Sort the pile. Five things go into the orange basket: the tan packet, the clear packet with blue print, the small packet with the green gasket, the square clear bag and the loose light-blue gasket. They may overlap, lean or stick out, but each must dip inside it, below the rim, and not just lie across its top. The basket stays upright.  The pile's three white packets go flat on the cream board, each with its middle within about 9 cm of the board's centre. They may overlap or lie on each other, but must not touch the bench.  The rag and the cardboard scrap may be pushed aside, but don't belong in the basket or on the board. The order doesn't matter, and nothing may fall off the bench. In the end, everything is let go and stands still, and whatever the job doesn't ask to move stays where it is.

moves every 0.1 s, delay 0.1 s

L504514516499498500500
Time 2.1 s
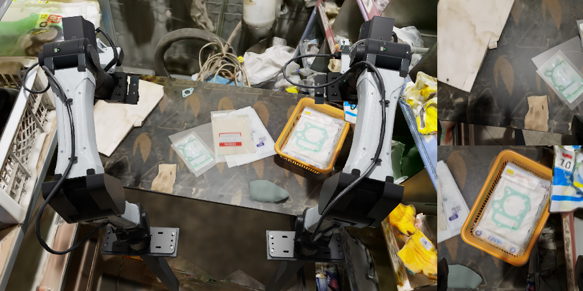C556 R568647384504588547600498495098 L429646387503589546600500495098

L508528531498496500500
L515540543496497500500
L518545545495498500500
L519544546496499500493
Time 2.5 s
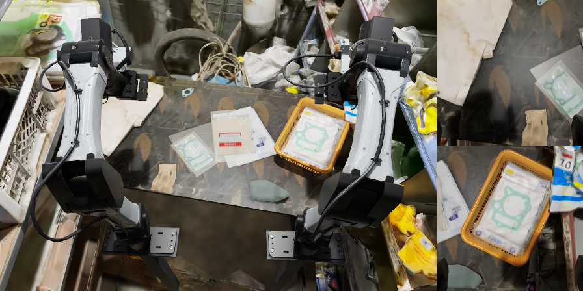C556 R568647384504588547600498495098 L433655398503589545600499495098

L519543545496499500493
L519543545496500501493
L520544546496500501500
L520544546496501501494
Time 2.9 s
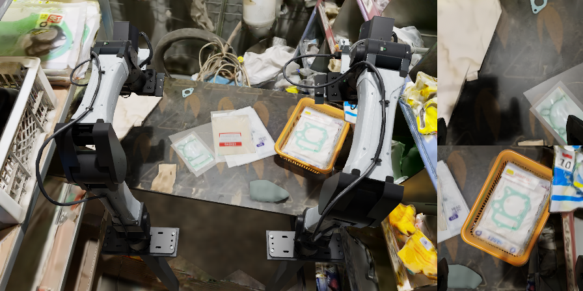C556 R568647384504588547600498495098 L440671414504591541600499494090

L520542547497501501500
L520536551499501501494
L520530555501501500500
L521529557502501500494
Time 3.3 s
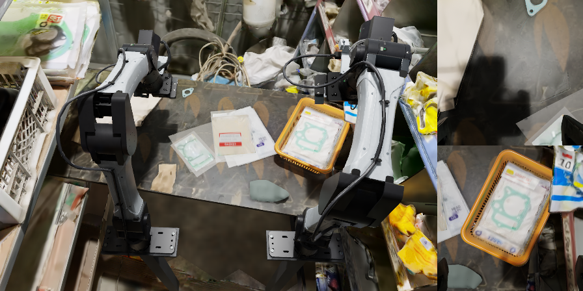C556 R568647384504588547600498495098 L446689428504594533600499492082

L521531557501501500500
L523532556501501501494
L523533556501501501500
L522534554501501501495
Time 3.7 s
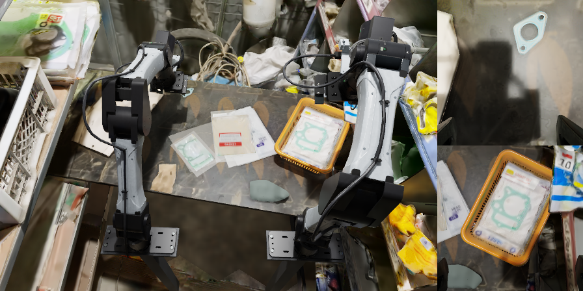C556 R568647384504588547600498495098 L453703445504595531600498491075

L522535553501501500500
L517533541501501500494
L513531529502501500495
L508523516
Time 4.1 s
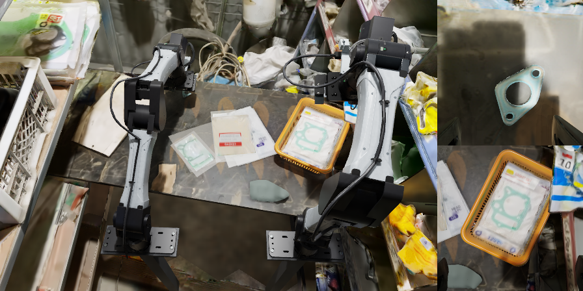C556 R568647384504588547600498495098 L459718459504596528599498490068

L506517511503501500500
L505510509503501500500
L504510503
L504510500
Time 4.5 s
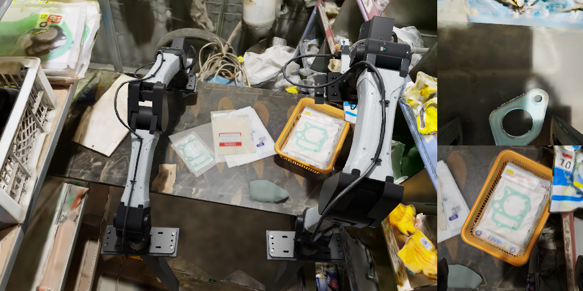C556 R568647384504588547600498495098 L459721463505595531599498490067

L504510500
L504510500
L504510500
L504510500
L503509499
L503509499
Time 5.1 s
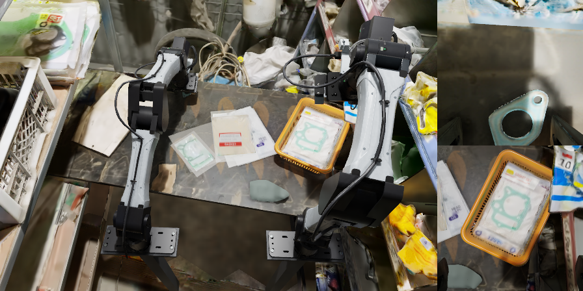C556 R568647384504588547600498495098 L460721463504595532599499489067

L503509499
L502509498
L502509499
L503509498
L502508498
L502508498
L502509498
L502509498
L502507498
L502506498
L502504498498500500480
L502503498498500500480
L501503498498500500473
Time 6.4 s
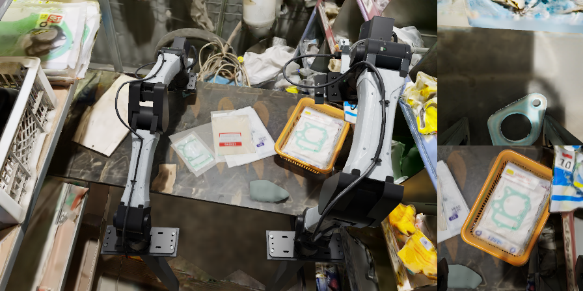C556 R568647384504588547600498495098 L460721464504595532599499489052

L500503497498500500481
L500503496498500500491
L500503496498500500491
L500491496498500500491
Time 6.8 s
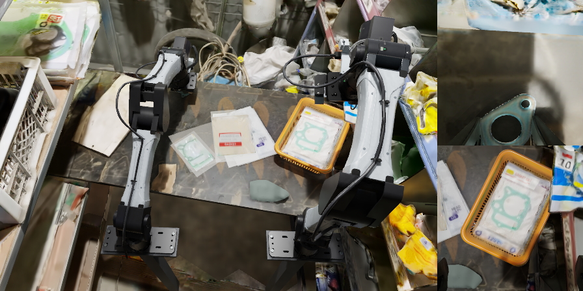C556 R568647384504588547600498495098 L460721464504595532599499489038

L500479496
L507460494503498500490
L514443494509497500490
L520430491512499499490
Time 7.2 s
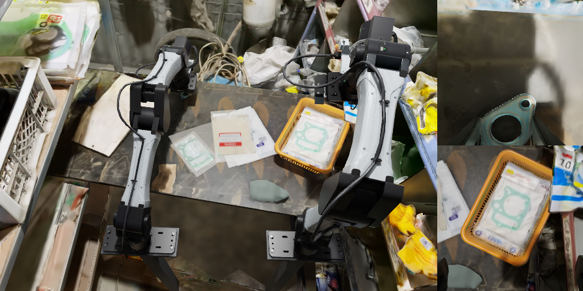C556 R568647384504588547600498495098 L461721460503596526599500490038

L522416491515501498490
L513422500516500498490
L502436504513499498490
L495455505510498499490
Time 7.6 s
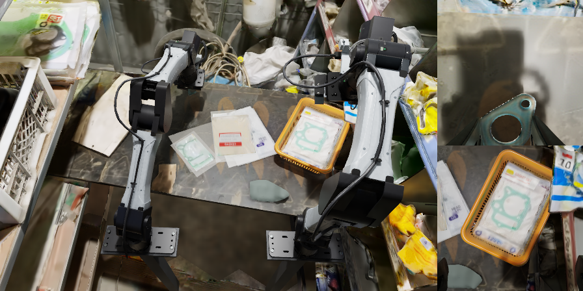C556 R568647384504588547600498495098 L469709456505595531599499487038

L494466504507498500490
L494467503507498500490
L494466504507498500490
L495467504507498500490
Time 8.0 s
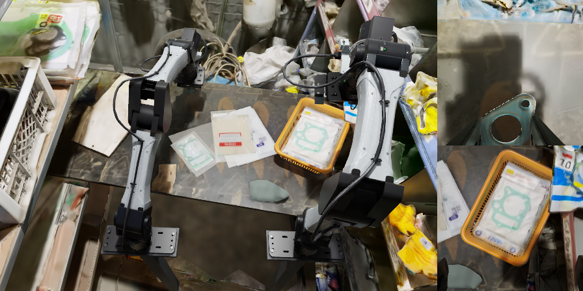C556 R568647384504588547600498495098 L468708456505594533599499488038

L496470503507499499490
L498477502505500499490
L499489501
hold
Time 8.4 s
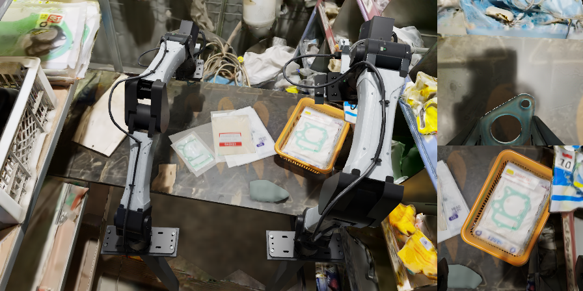C556 R568647384504588547600498495098 L468699457506592539599499488038

L499506501
L499506501
L499506500
L499506500
L499506500
L499506500
L499506500
L500505500
L501505500
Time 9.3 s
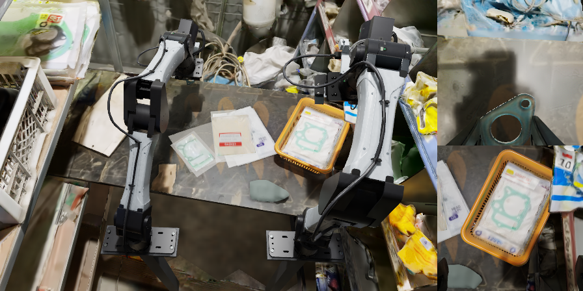C556 R568647384504588547600498495098 L468698457506592539599499489038

L501505500
L501505500
L524504488500509499490
L546503475501518498490
L565497461501525498490
L581476457505529496490
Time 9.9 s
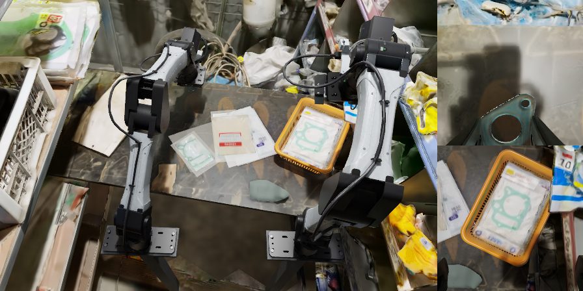C556 R568647384504588547600498495098 L472707453507593535598499482038

L585462459509529494490
L580461459509528494490
L575469457507527495490
L574476456506527495490
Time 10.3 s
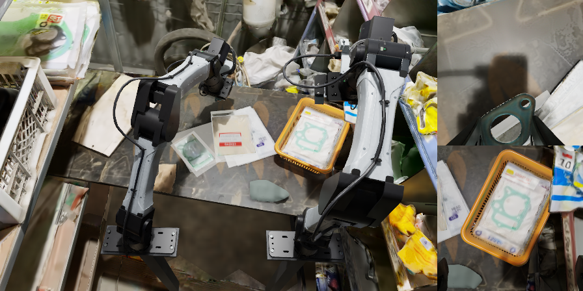C556 R568647384504588547600498495098 L498703440521591535589497454038

L574478455505528495490
L575476455506528495490
L575474455506528494490
L575474456506528494490
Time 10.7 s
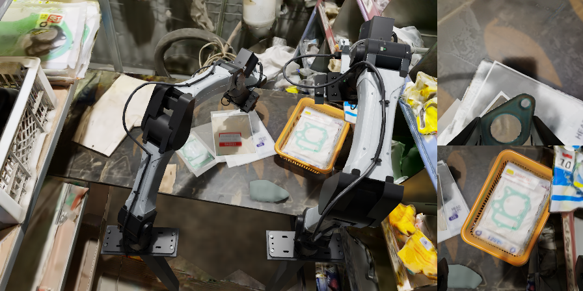C556 R568647384504588547600498495098 L520703426532590529573496431037

L577474457506528493490
L578475460507528493490
L577485457505528494490
L576492455503528496490
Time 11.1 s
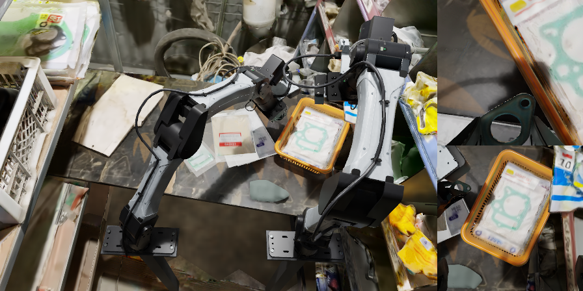C556 R568647384504588547600498495098 L544698413545586524550498414037

L568502459502525496490
L561508464503522496490
L538520476502514497490
L521529487501507497490
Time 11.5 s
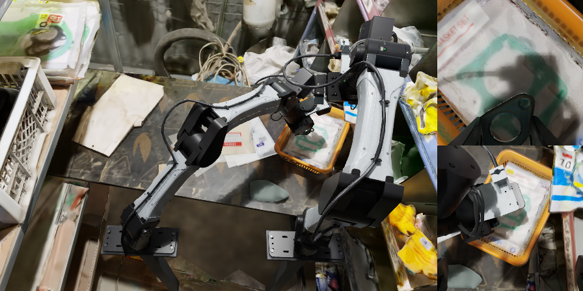C556 R568647384504588547600498495098 L564702402551585514529498404036

L509528493500503498490
L501531491
L501520491
L501512492
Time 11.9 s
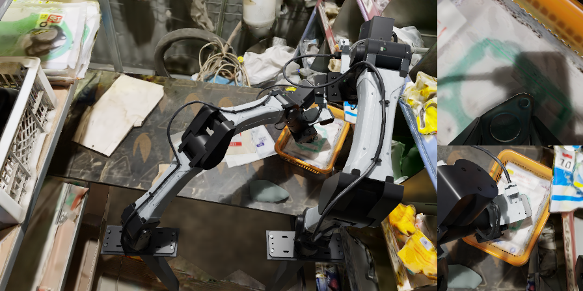C556 R568647384504588547600498495098 L567710401553584514526499403036

L502504493499502500514
L503502493499502500512
L503502493499502500508
L503501493
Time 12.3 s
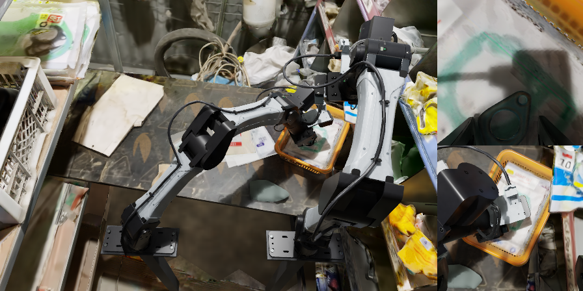C556 R568647384504588547600498495098 L567712400553584514526499403047

L501502495
L501502495
L501501495
L502500496
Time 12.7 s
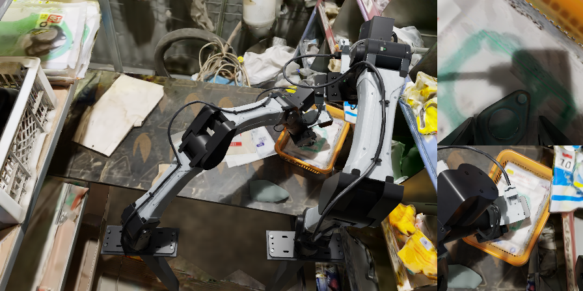C556 R568647384504588547600498495098 L567712400553584513526499403047

L502499496
L502500497
L502500497
L502499498
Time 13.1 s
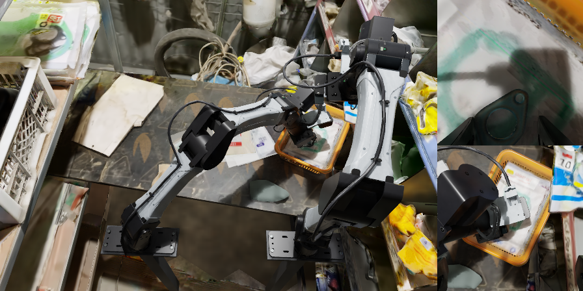C556 R568647384504588547600498495098 L567712400553584512525498403047

L501499498
hold
hold
hold
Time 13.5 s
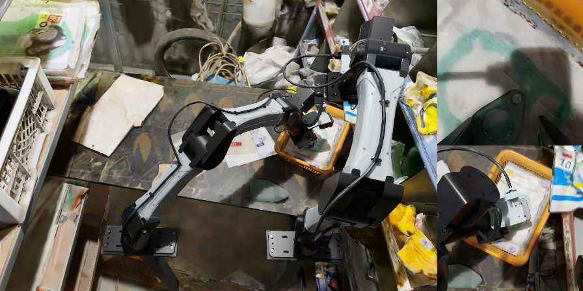C556 R568647384504588547600498495098 L567712399553584512525498403047

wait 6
L500481501500499500500
L499465502500498500500
L484451504500488499500
L471443508502479497500
L446450506501469499500
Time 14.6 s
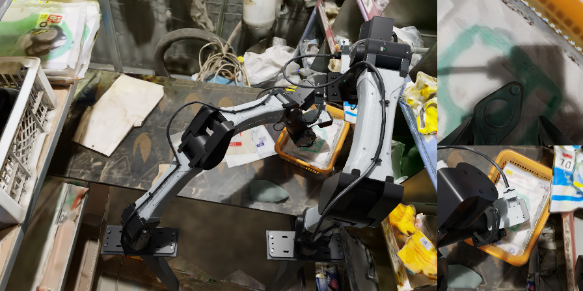C556 R568647384504588547600498495098 L564709397549587511528496404047

L433455508501464498500
L424467508500461499500
L418477511500460500500
L417483510500460501500
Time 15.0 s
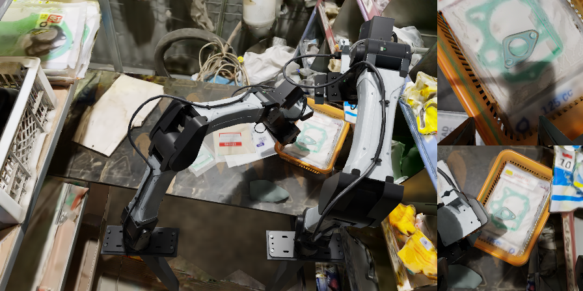C556 R568647384504588547600498495098 L544699394544587522554495416047

L418484508500461501500
L420484507501462500496
L420486507501462500500
L420493505501463501495
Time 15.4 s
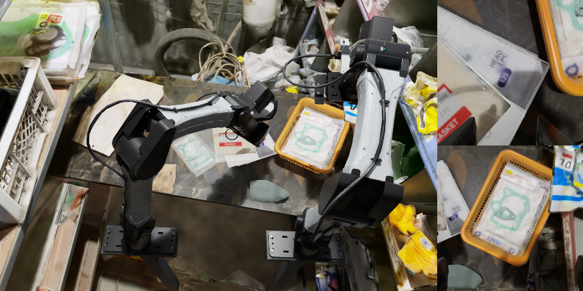C556 R568647384504588547600498495098 L519697393531589533579495439045

L420500503501464502500
L421512501500465502500
L424520501500467503500
L428526502501468503494
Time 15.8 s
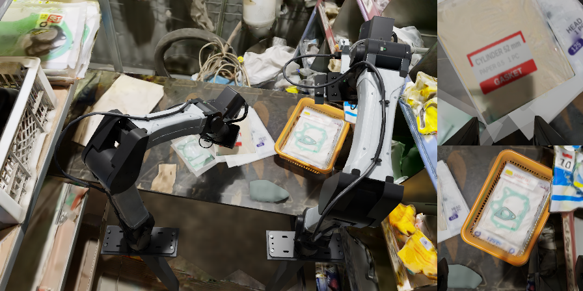C556 R568647384504588547600498495098 L495701391517591538595496468042

L431529501501470503494
L440531501501474503494
L449531501501479502500
L467527502502486502500
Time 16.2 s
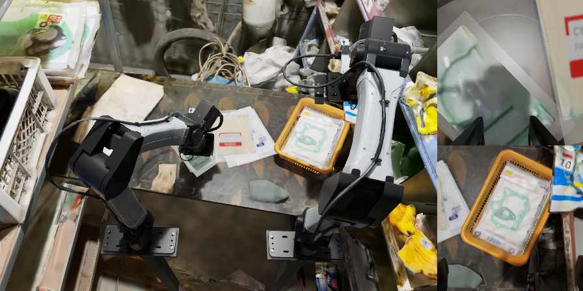C556 R568647384504588547600498495098 L476713390505592539600498493034

L479524502501492503500
L487515502500495503500
L488509501500495503500
L489503502500495503500
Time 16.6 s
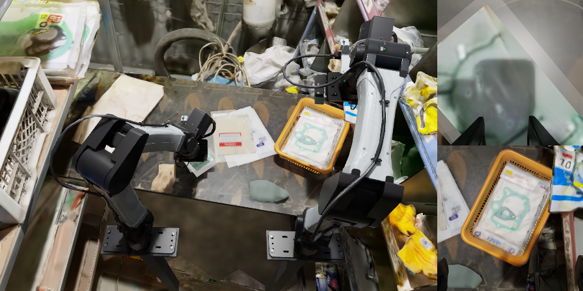C556 R568647384504588547600498495098 L472720390503592540600497498033

L489503501500495503500
L489503501500495503500
L488503501500495503500
L490503501500496503500
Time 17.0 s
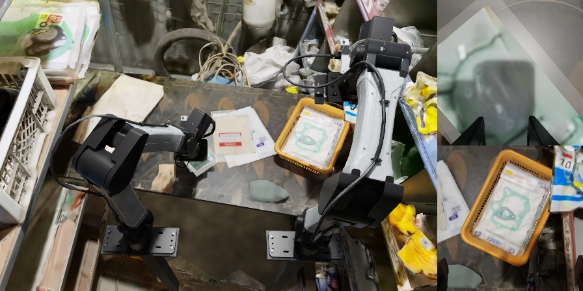C556 R568647384504588547600498495098 L471720390502591540600498499033

L492503500499497502500
L495503499
L497503499
L498503498
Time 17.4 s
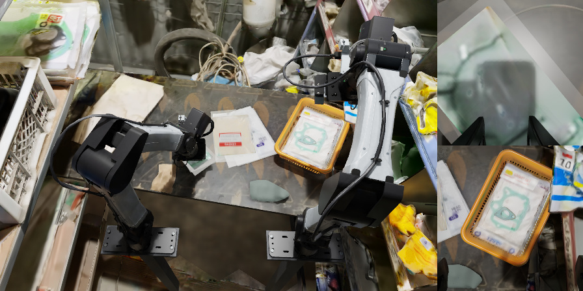C556 R568647384504588547600498495098 L469720391500591541600499502033

L499503498
L499503498
L499502498
L499502498
L499502499
hold
L500502499
L500502499
L500502499
L499502499
L500502499
L506503487500498500500
L511503476501495500500
L518503464501496500500
L524503457500499498500
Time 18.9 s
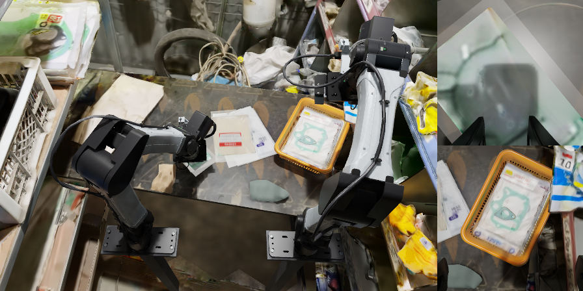C556 R568647384504588547600498495098 L470720389496590544600501507033

L527503454498501497500
L528503454498502496500
L529503453497502495500
L529503453497502495500
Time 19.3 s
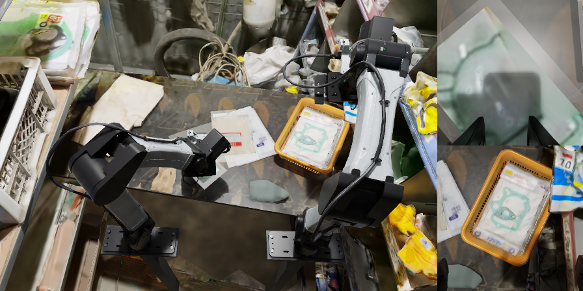C556 R568647384504588547600498495098 L477720377496589545600502506033

L529503452497502495500
L530503452496502494500
L529502454497502495500
L529501457498502495500
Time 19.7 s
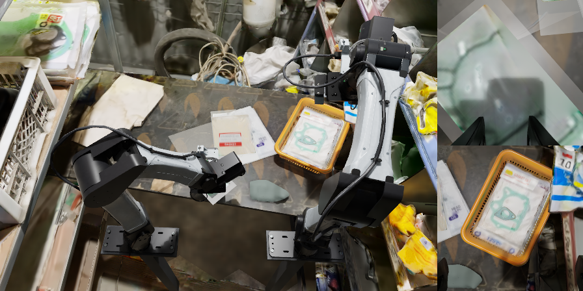C556 R568647384504588547600498495098 L485720363497589546600502503033

L523486473509503497500
L516471488520503497500
L514463493524510506500
L516457495528515514500
